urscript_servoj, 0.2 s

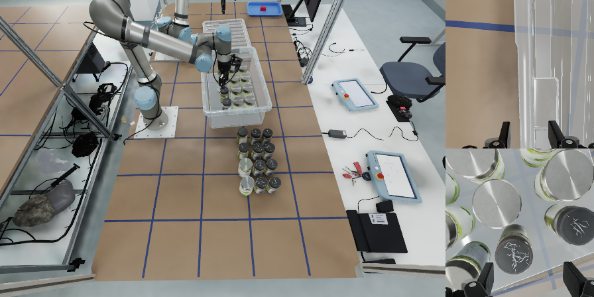R joints 93 -92 118 -117 -90 21, 433 -214 175, 0 0 -100, -29 -96 0, 74. L joints -33 -113 -100 -58 90 51, 432 801 97, 0 -1 -100, 9 -100 1, 44. Camera 427 -1133 997, -1 50 -87, 100 -1 -2
servoj([1.6308, -1.6114, 2.0576, -2.0434, -1.5710, 0.3612]) # right
rq_move(40) # right
servoj([-0.5722, -1.9717, -1.7396, -1.0042, 1.5632, 0.8953]) # left
rq_move(129) # left

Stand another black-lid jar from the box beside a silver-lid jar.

servoj([1.6740, -1.5694, 2.0901, -2.1169, -1.5726, 0.4158]) # right
rq_move(39) # right
rq_move(126) # left
